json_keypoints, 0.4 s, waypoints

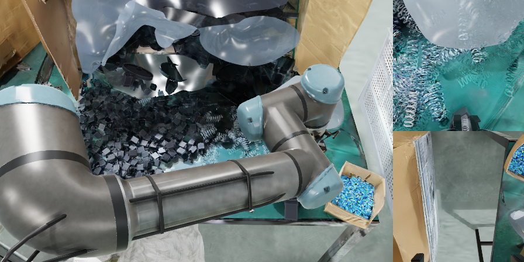R 372 -542 411, 47 -1 -88, 2 100 0, 88. L 440 -186 51, 1 0 -100, 14 -99 0, 11. Camera -1 -4 842, 56 7 -82, 4 -100 -5
{"right": {"points": [315.5, -540.6, 517.3, 370.9, -595.9, 411.6, 373.0, -488.3, 411.2]}, "left": {"points": [439.0, -186.2, 170.7, 441.7, -201.1, 50.7, 437.5, -170.3, 50.8]}}

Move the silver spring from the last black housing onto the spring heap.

{"left": {"points": [439.7, -187.3, 232.8, 441.0, -196.3, 112.8, 438.3, -176.4, 112.9]}}
